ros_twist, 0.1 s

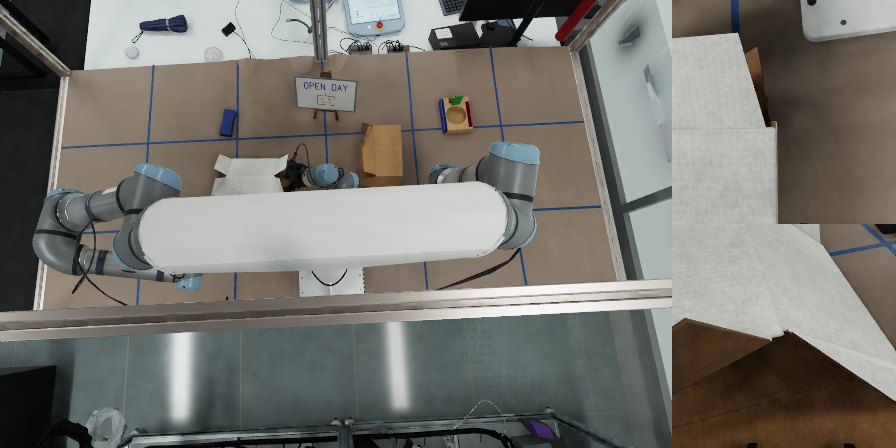R 382 166 14, 20 58 -79, 95 -33 0, 60. L 133 306 77, 18 -16 -97, -98 8 -20, 0. Camera -189 -24 1645, 22 0 -98, -6 -100 -1

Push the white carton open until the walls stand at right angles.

right_twist: {linear: {x: 0.000, y: 0.005, z: -0.008}, angular: {x: 0.00, y: 0.00, z: 0.00}}
right_gripper: {position: 0.060}
left_twist: {linear: {x: 0.018, y: -0.002, z: 0.021}, angular: {x: 0.00, y: 0.00, z: 0.00}}
left_gripper: {position: 0.000}
